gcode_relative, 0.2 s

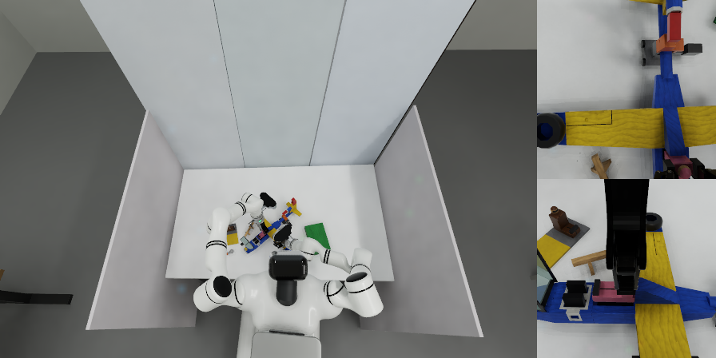R 305 10 68, 37 33 -87, 66 -75 0, 48. L 344 95 95, -13 -12 -99, -74 -65 17, 22. Camera -90 41 1522, 46 2 -89, 0 -100 -2

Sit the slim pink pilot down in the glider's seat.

T1 G91 G1 X0.0 Y0.0 Z0.0 A0.0 B0.0 C0.0 S3.8
T2 G91 G1 X-0.2 Y0.0 Z-2.5 A0.0 B0.0 C0.0 S17.1
